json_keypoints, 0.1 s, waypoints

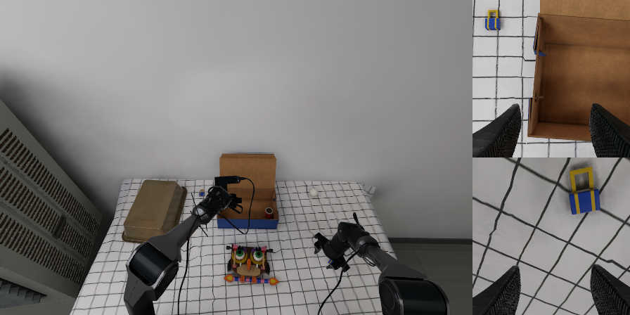R 234 -284 66, -1 10 -100, -84 -54 -4, 54. L 411 105 167, 47 1 -88, 7 -100 2, 54. Camera -67 48 936, 69 1 -73, 1 -100 0
{"right": {"points": [235.4, -295.3, 185.0, 265.3, -263.6, 67.2, 202.8, -303.4, 64.0]}, "left": {"points": [354.6, 103.1, 273.3, 413.3, 67.7, 168.1, 408.2, 141.7, 166.5]}}

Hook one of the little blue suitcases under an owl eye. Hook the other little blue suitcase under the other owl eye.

{"right": {"points": [229.6, -307.0, 185.1, 261.4, -281.0, 66.2, 201.4, -326.0, 64.0]}, "left": {"points": [374.5, 123.0, 264.0, 434.4, 87.7, 159.4, 429.2, 162.0, 157.8]}}
